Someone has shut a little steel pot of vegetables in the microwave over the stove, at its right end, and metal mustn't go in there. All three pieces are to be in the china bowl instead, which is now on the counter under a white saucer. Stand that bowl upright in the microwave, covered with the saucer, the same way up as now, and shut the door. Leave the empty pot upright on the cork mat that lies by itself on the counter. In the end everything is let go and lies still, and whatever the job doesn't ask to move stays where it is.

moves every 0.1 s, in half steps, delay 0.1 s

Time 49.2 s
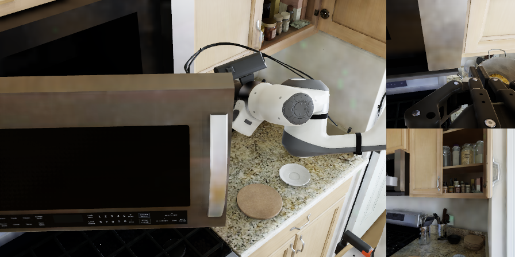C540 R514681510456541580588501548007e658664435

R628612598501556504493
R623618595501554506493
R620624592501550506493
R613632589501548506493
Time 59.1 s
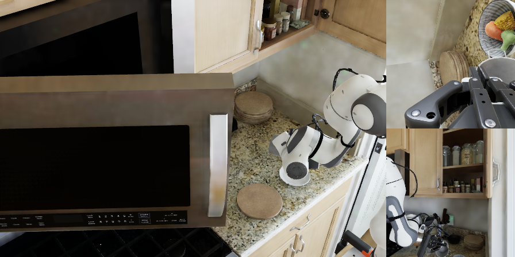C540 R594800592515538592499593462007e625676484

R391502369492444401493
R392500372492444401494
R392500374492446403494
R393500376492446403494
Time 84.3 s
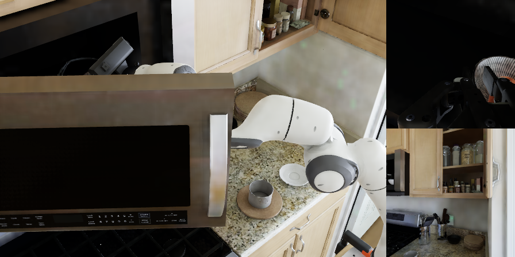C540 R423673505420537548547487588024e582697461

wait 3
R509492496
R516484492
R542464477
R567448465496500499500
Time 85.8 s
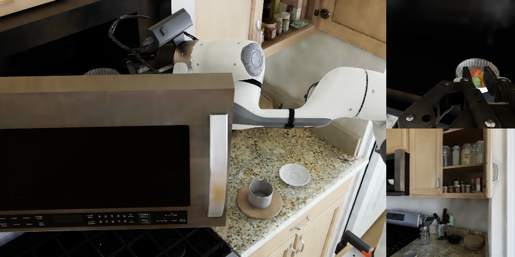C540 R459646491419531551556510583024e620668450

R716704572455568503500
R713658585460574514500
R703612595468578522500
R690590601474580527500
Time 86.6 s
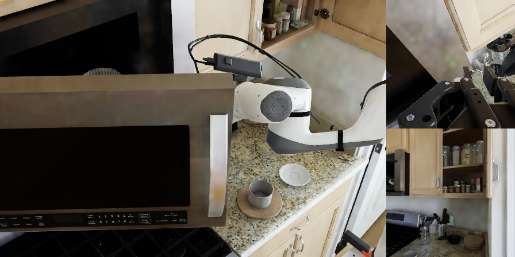C540 R508686516461544581589541521024e649663439

R630620597485570539500
R626626590488566542500
R619632581490564544500
R617636574491560546500
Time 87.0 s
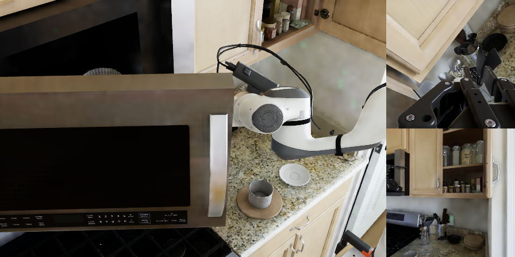C540 R524705531482547587582556487024e649663438

R610642567491558548500
R604646563494554549500
R597652558494550551500
R592658553496546550500
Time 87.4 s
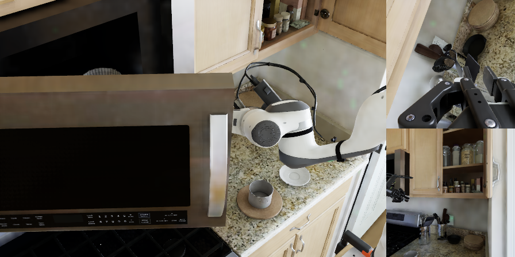C540 R540726542497548588561570464024e647663438

R592660547496544549500
R593662541495542547500
R595662532497536544500
R595662526496534540500
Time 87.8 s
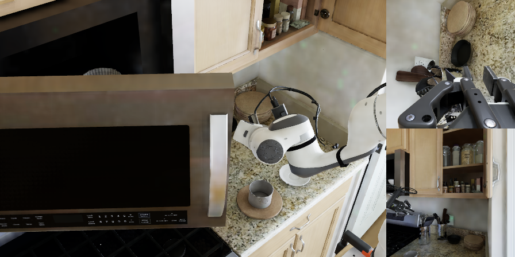C540 R553750548505550587535580452024e643663442

R598662515497530536500
R601662508496526534500
R602662497497522530500
R604662488497520528500
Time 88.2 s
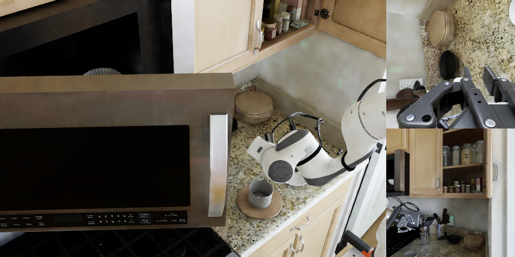C540 R567774550508551586515584448024e637664449

R604660480498516523500
R603660474499514519500
R603652474500514516500
R599646477501514514500
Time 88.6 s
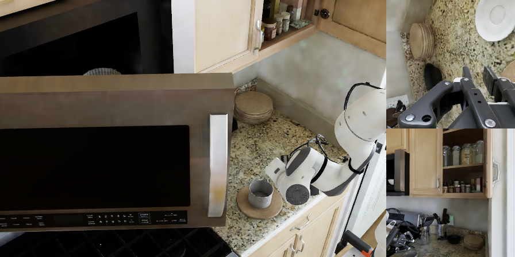C540 R582798547508553584504584447024e631666458

R586626483501512514500
R575610487501510512500
R556580494502510510500
R543554499502508508500
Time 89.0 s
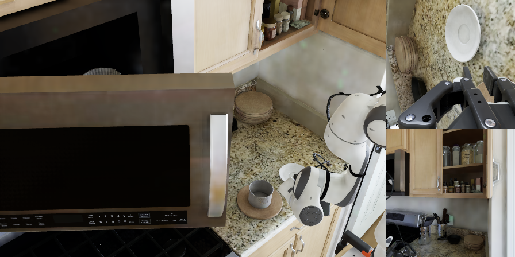C540 R593817542508554584498584446024e623670469

R530528505503506505500
R521510509503506503500
R517500512503506503500
R514496513503504503500
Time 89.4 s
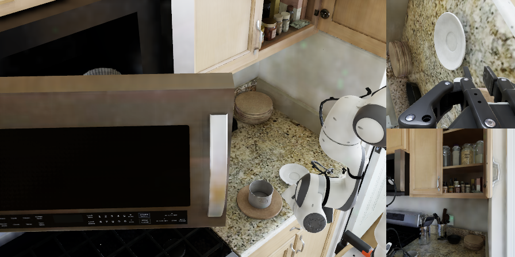C540 R596823541508554584496584446024e619673474

R514496513503504503500
R516496513503504503500
R513498511
R510498506
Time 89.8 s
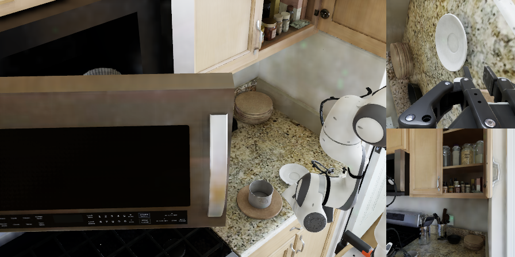C540 R597822542509554584495584446024e619673474

R504500501
hold
hold
hold
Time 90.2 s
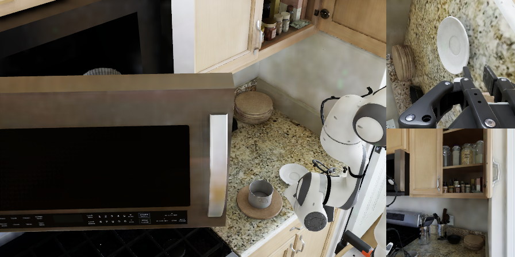C540 R598822543509553584494585447024e620673475

R501506506
R503512514
R506528533
R507544552
R506552565
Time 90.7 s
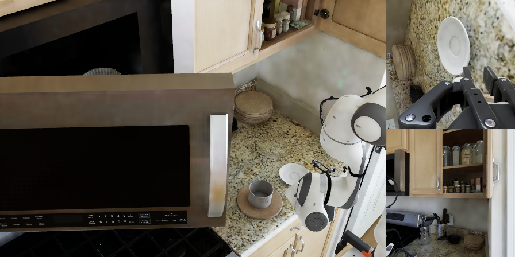C540 R598823545508553585494585448024e619674477

R504558567
R502554559
R501546551
R498534542
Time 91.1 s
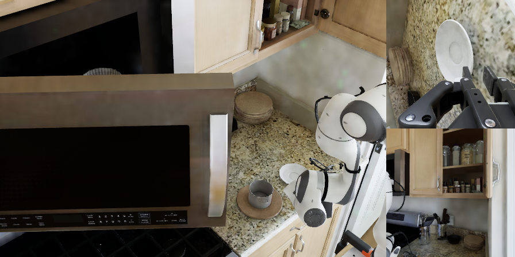C540 R600829553509553584494585447024e617679485

R497524538
R496516534
R498512532
R499508527
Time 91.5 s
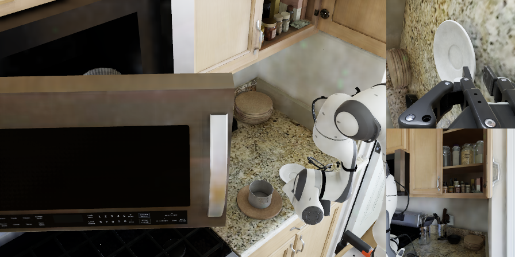C540 R600833558509553585494585448024e616683489

R500508523
R498508517
R496508509
R495506505
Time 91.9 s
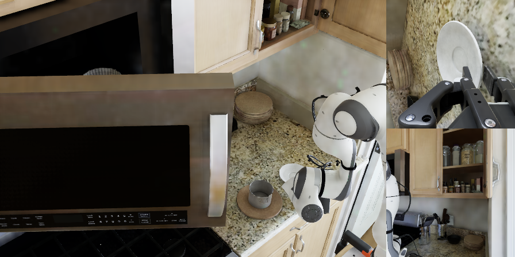C540 R600833562509552585494586449024e616684490

R497506503
R496506501
R496506501
R497504503
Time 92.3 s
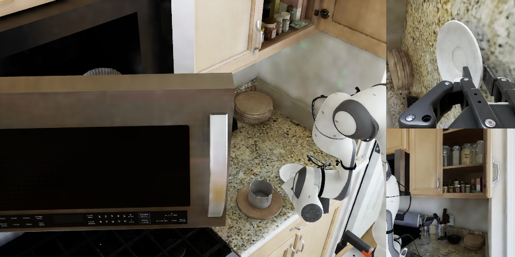C540 R600833562509552585494585448024e616684491

R499504502
hold
hold
hold
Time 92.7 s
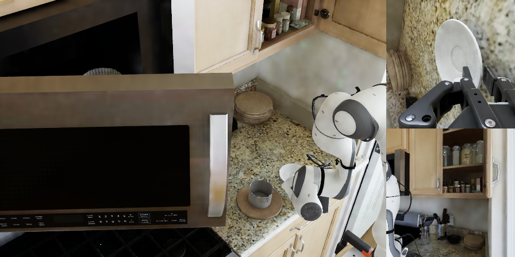C540 R600834562509553584493585447024e616684491

hold
R500500500500500498476
R500500500500500498476
R500500500500500498479
R500498500502502500488
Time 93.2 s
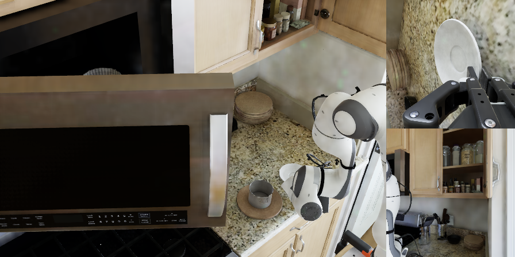C540 R600834562509554584494584447009e616684491

R500498500502502500494
R502498500502502500495
R502498500502502500495
hold
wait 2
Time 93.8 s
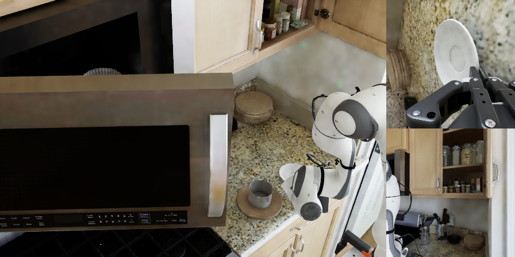C540 R600834562509554584494584447006e616684491

hold
R498490499
R498482499
R496462499
